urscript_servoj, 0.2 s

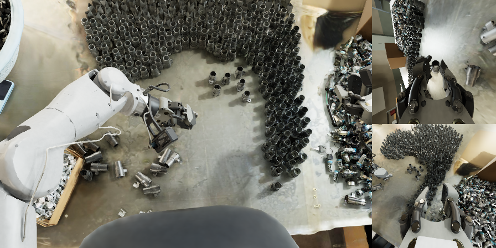R joints 69 -64 -122 -112 29 -24 -43, 472 -390 245, 80 34 -50, 40 -92 0, 31. L joints -7 -86 58 -48 68 9 59, 462 -34 74, -19 -80 -57, -26 60 -76, 19. Camera 181 -8 935, 31 -2 -95, -6 -100 0
servoj([1.2104, -1.1212, -2.1326, -1.9549, 0.5141, -0.4212, -0.7422]) # right
rq_move(189) # right
servoj([-0.1164, -1.5032, 1.0202, -0.8312, 1.1900, 0.1599, 1.0279]) # left
rq_move(216) # left

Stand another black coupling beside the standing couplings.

servoj([-0.0622, -1.5133, 0.9737, -0.7801, 1.0977, 0.0544, 1.0271]) # left
rq_move(255) # left
